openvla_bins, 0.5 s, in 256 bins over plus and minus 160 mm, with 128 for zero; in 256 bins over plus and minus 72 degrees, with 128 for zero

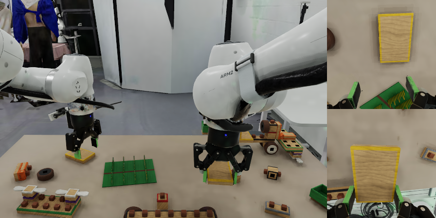R 146 183 655, 0 93 37, 100 3 -9, 64. L -273 156 903, 1 93 36, 42 -33 85, 81. Camera 528, 0 -93 -36

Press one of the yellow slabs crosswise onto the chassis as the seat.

38 163 81 128 120 125 75 95 121 167 128 134 131 255
